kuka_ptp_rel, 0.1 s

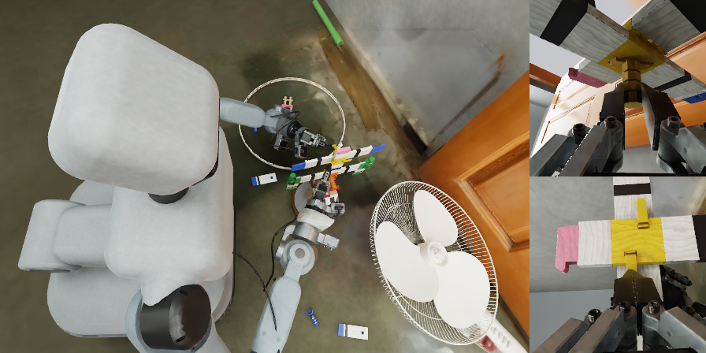R joints 141 -54 140 111 124 1 -6, 369 183 449, 40 92 0, 0 0 -100, 0. L joints 82 -52 -27 -81 95 -4 -75, 389 247 438, 58 -67 47, 72 17 -67, 14. Camera 159 -190 1290, 1 38 -93, 100 -3 0

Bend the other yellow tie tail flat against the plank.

R: PTP_REL {A1 0.02, A2 0.05, A3 0.04, A4 0.02, A5 0.04, A6 -0.03, A7 0.01}
L: PTP_REL {A1 0.07, A2 0.01, A3 -0.20, A4 -0.06, A5 -0.12, A6 0.02, A7 0.09}
L: GRIP(29.8)
